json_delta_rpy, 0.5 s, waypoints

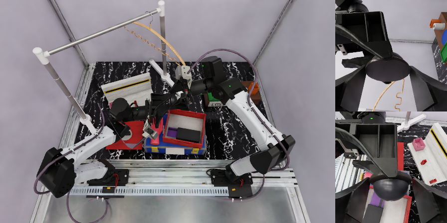R 239 -3 341, -5 95 -31, 100 7 5, 69. L 232 9 329, 7 -99 11, 4 -10 -99, 68. Camera -171 12 947, 50 0 -86, 0 -100 0

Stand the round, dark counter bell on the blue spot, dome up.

{"right": {"position": {"x": -1.3, "y": -0.4, "z": -1.8}, "rotation": {"roll": -0.2, "pitch": 0.9, "yaw": 0.2}, "grip": 0.63}, "left": {"grip": 0.99}}
